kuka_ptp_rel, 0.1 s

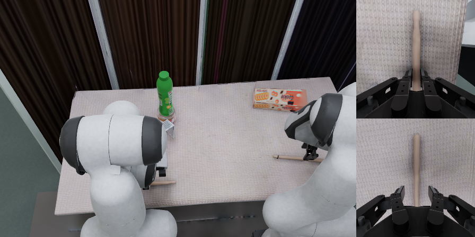R joints -13 4 -15 -156 3 160 25, 349 -443 67, 0 0 -100, -98 19 0, 48. L joints 1 3 -6 -173 4 174 37, 288 218 21, -3 0 -100, -100 1 3, 14. Camera -263 142 1229, 58 -5 -81, -9 -100 0

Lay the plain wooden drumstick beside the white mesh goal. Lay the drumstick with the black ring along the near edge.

L: PTP_REL {A1 0.03, A2 0.06, A3 0.20, A4 -0.09, A5 0.15, A6 0.44, A7 -0.09}
L: GRIP(4.0)
